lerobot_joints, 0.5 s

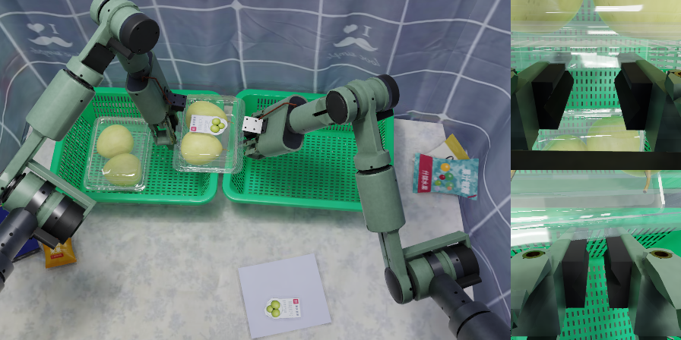R joints 149 -101 -83 -69 18 99 -58, 574 -5 132, 27 45 -85, 96 -15 22, 10. L joints 14 97 -72 -45 -42 111 46, 577 140 139, -12 -19 -97, -99 1 12, 28. Camera 17 -39 1180, 42 1 -91, 3 -100 0
{"right_j1.pos": 149.1, "right_j2.pos": -101.2, "right_j3.pos": -82.9, "right_j4.pos": -69.2, "right_j5.pos": 18.2, "right_j6.pos": 98.9, "right_j7.pos": -57.9, "right_grip.pos": 13, "left_j1.pos": 13.8, "left_j2.pos": 97.0, "left_j3.pos": -71.6, "left_j4.pos": -45.4, "left_j5.pos": -41.7, "left_j6.pos": 111.1, "left_j7.pos": 45.7, "left_grip.pos": 38}

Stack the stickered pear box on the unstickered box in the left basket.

{"right_j1.pos": 150.5, "right_j2.pos": -101.6, "right_j3.pos": -87.0, "right_j4.pos": -66.2, "right_j5.pos": 20.7, "right_j6.pos": 94.7, "right_j7.pos": -54.3, "right_grip.pos": 15, "left_j1.pos": 14.5, "left_j2.pos": 94.3, "left_j3.pos": -68.6, "left_j4.pos": -47.2, "left_j5.pos": -44.0, "left_j6.pos": 112.6, "left_j7.pos": 45.7, "left_grip.pos": 39}
